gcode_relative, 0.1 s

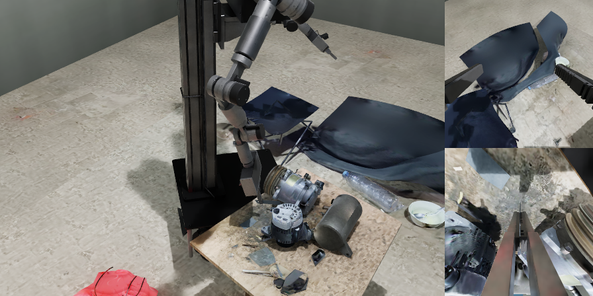R 22 -394 84, 28 -6 -96, 35 94 5, 1. L 585 399 285, 73 2 -68, 1 -100 -3, 92. Base. Camera -391 -1744 1281, 16 81 -56, 98 -20 0

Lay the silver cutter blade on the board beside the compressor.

T1 G91 G1 X4.3 Y1.4 Z19.7 A0.4 B-1.0 C-3.5 S0.0
